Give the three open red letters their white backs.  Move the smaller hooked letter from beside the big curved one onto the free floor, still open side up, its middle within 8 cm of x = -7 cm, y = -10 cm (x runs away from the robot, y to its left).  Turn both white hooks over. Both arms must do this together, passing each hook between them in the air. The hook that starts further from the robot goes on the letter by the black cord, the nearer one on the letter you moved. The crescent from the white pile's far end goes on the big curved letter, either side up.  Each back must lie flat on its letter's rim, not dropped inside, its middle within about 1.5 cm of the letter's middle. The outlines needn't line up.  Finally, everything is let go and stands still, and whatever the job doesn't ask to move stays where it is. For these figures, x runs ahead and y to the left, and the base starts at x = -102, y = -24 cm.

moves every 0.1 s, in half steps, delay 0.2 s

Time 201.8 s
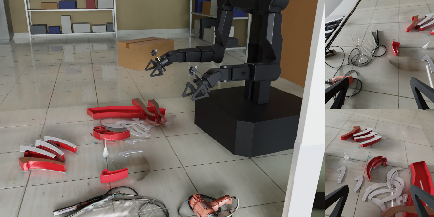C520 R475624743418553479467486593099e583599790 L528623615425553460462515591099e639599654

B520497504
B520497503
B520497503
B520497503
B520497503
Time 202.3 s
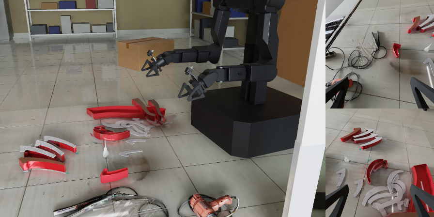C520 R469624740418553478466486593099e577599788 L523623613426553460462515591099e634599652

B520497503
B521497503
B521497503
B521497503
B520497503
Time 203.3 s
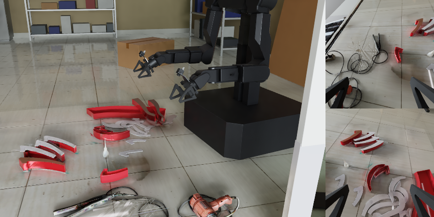C520 R457624734418553477465486592099e563599783 L512623607426553459460515591099e623599648

B520497503
B521497503
B521497503
B521497504
B520497503
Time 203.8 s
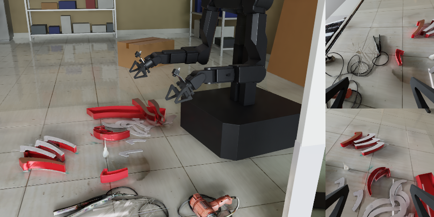C520 R451624731419553477464486592099e558599781 L507623605426553458460515590099e618599646

B520497503
B520497503
B520497503
B520497503
B520497503
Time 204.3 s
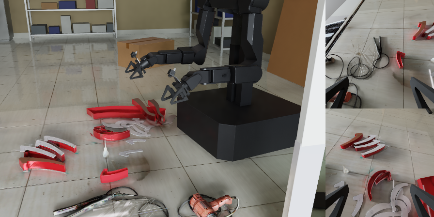C520 R445624728419553476463486592099e551599779 L502623602427553458459515590099e612599644

B520497503
B520497503
B521497503
B521497503
B521496503
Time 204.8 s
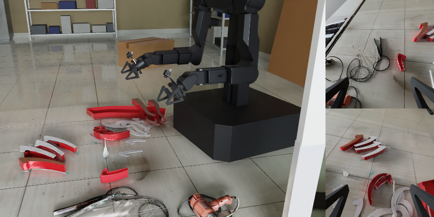C520 R439624724419553475463486592099e545599776 L497623599427553457458515590099e607599642

B521496503
B520496503
B520497503
B520497503
B520497503
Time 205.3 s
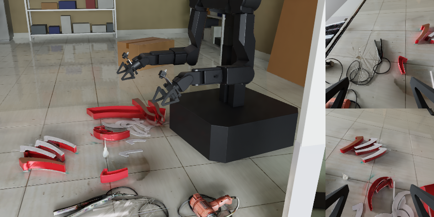C520 R433624721419553475462486591099e539599774 L492623596427553457458515589099e602599640

B520497503
B520497503
B515498503
B511498502
B506499501
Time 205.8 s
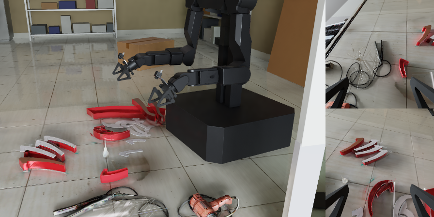C520 R428624718419553474461486591099e533599772 L488623593428553456457515589099e597599638

hold
hold
R500516500e500514500 L500514500e500514500
R500530500e500528500 L500530500e500528500
R500542500e500542500 L500542500e500542500
R500552500e500552500 L502554501e500552500
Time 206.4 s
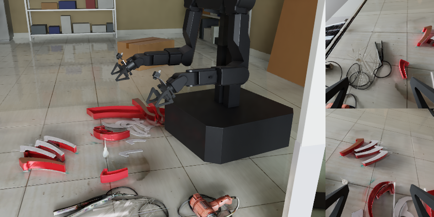C520 R427624717419553474461486591099e532600771 L487623593428553456457515589099e596600638

R500560500e500562500 L500562500e500562500
R500568500e500568500 L502570501e500568500
R499576502e500576500 L502578501e500576500
R501586503e499584502 L503584499e501584498
R503586504e499592502 L502584501e501592498
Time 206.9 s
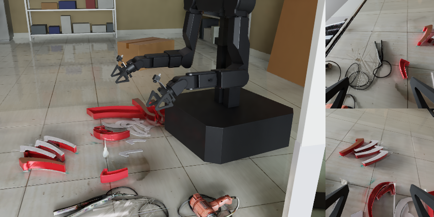C520 R426629717419552474461485591099e532603771 L487628593427553456457515589099e596604638

R504586502e499600502 L504584502e501600498
R502584501e498608504 L501582503e502608496
R503586499e497614505 L503584504e503616495
R504586502e497622507 L501584503e503622495
R502584501e496630509 L501582503e503630493
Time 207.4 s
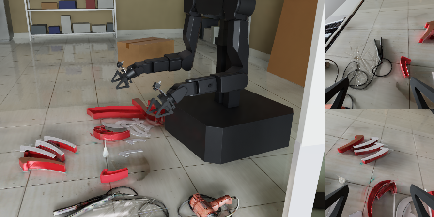C520 R426638718419552474461485591099e532607770 L487637592427553456457516589099e595608638

R502570501e495624511 L501568503e504624491
R500554500e494616513 L501552503e505618489
R499556497e494624513 L499554502e506624487
R498550499e494618513 L497550501e506618487
R498558499e494626513 L500560500e506628487
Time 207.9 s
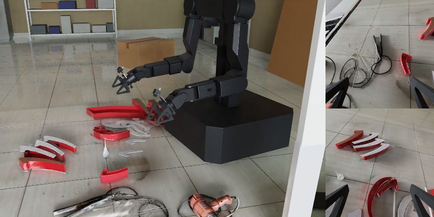C520 R427645718420554474461485591099e532611769 L487644593428554456457516589099e595612639

R499552497e494620513 L497552501e506622487
R499560497e494628513 L500562500e506628487
R499554497e494622513 L499554502e506624487
R501548498e494616513 L500550500e506618487
R499556497e494624513 L499556502e506626487
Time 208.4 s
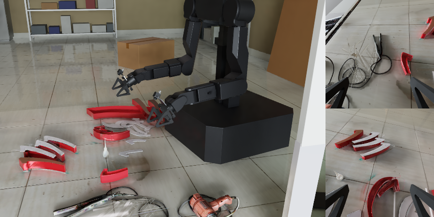C520 R427648718419553474461485591099e532615769 L487647593428553456457516589099e595615639

R499550497e494618513 L497548501e506620487
R499558497e494626513 L499558502e506628487
R499552497e494620513 L497552501e506622487
R499558497e494628513 L499560502e506628487
R499554497e494622513 L499554502e506624487
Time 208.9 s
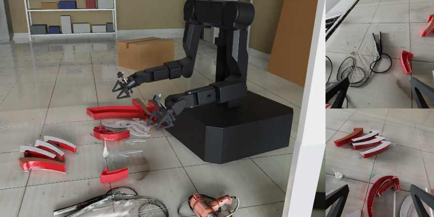C520 R427652718419553474461485591099e532619769 L487651593428554456457516589099e595619639

R499548497e494616513 L499548502e506616487
R499556497e494624513 L499556502e506624487
R499550497e493618514 L497548501e506620487
R499558497e493626514 L499558502e506628487
R499552497e494620513 L497552501e506622487
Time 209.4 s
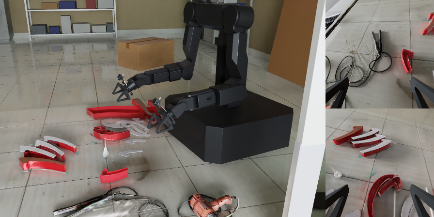C520 R427656718419553474461485591099e532623769 L487655593428554456457516589099e595623639

R499560497e494628513 L499560502e506628487
R499554497e494622513 L499554502e506624487
R501548498e493616514 L499550502e506616487
R499544497e493612514 L499544502e506612487
R499540497e493608514 L497540501e506610487
